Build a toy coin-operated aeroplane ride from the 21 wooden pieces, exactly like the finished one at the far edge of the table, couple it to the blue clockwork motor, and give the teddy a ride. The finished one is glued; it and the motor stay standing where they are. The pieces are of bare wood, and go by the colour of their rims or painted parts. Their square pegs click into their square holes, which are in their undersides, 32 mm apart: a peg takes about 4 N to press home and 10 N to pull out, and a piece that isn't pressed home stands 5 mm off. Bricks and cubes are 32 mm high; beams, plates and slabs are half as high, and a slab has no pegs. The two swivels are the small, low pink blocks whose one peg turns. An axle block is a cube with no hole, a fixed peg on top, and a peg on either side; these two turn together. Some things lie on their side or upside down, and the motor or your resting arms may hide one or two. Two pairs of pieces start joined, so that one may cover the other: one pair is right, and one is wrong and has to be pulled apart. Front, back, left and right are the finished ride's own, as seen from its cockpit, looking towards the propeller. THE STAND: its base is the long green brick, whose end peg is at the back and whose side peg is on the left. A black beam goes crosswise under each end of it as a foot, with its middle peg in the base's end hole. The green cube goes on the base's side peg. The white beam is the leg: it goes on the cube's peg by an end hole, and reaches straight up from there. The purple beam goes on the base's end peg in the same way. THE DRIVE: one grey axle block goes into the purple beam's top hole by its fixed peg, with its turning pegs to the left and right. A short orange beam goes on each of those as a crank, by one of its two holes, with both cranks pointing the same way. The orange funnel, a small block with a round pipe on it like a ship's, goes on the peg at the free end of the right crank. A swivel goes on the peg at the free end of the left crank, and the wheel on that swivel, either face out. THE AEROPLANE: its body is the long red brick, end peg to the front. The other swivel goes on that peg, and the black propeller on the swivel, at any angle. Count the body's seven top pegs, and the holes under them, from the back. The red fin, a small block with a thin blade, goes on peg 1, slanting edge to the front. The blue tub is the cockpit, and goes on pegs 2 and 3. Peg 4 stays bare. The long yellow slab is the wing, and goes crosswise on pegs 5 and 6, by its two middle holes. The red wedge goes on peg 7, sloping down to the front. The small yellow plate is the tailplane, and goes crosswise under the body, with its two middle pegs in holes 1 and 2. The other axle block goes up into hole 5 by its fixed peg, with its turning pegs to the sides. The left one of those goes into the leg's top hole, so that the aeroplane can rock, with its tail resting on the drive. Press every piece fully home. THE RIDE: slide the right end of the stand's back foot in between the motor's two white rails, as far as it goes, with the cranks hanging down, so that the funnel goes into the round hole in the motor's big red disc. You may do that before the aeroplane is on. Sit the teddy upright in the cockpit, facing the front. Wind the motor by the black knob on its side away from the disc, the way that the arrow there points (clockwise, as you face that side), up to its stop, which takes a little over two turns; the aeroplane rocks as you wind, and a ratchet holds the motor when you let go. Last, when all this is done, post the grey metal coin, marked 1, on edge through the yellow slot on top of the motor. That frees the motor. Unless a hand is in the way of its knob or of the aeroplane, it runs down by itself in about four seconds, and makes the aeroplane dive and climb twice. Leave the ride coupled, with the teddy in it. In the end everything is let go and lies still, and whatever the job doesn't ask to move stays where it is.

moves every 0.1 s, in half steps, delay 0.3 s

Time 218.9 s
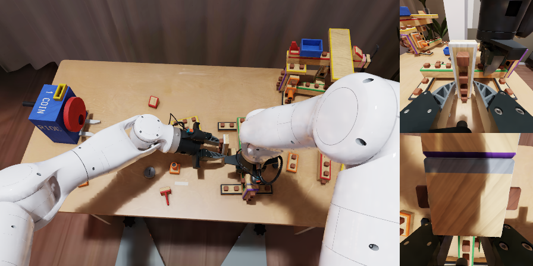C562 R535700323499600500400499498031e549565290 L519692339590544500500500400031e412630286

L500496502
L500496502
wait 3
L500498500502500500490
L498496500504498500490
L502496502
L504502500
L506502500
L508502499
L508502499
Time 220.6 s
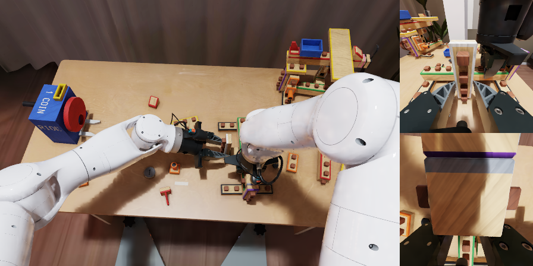C562 R535700323499600500400499498031e549565290 L521691339590544501501502400031e413630287

hold
L504502500
L508502499
L510502501
L510500501
L508500499
L510500499
L512500499
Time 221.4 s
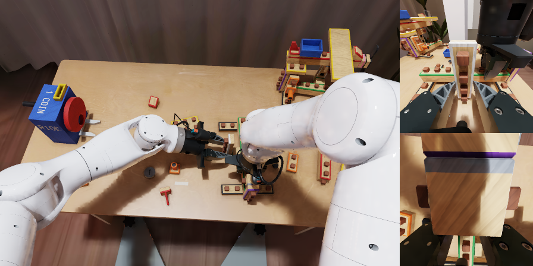C562 R536700323500600500400500498031e549565290 L522691339590544502501502400031e414630287

R496500500 L514500499
R494500500 L512500499
R492500499 L510500497
R490500499 L508500497
R490500499 L508500497
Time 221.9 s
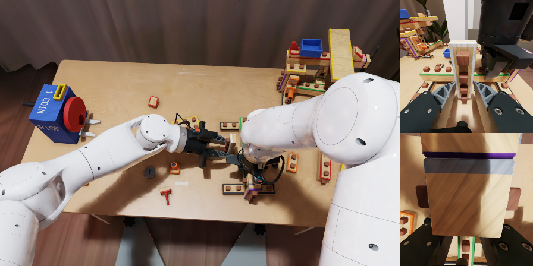C562 R537700324501600500400501499031e550565290 L524691340590544502501502400031e415630287

R490500499 L502500498
R490500499 L496500496
R490500499 L490500497
R490500499 L490500497
R492500501 L488502499
L488502497
L490502499
L494502499
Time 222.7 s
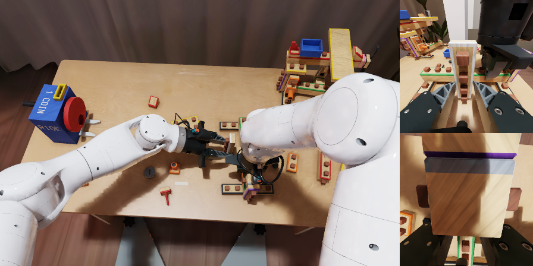C562 R536700323500600500400500498031e550565290 L523691340590544502501502400031e414630287

L496502498
L496502498
L496502498
L496502498
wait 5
L502500500
L508500501
L506500501500502498519
L506500500500502498519
L506500500500500500516
L506500500
L506500500
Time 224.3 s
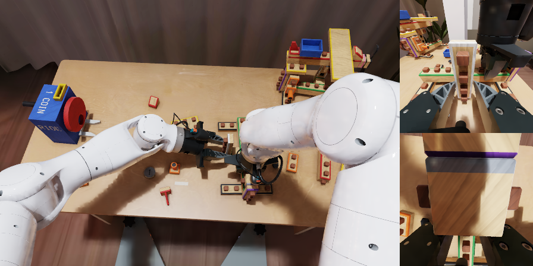C562 R535700323499600500400499498031e549565290 L522691340590543501500502400046e414630287

L504498500
hold
hold
hold
hold
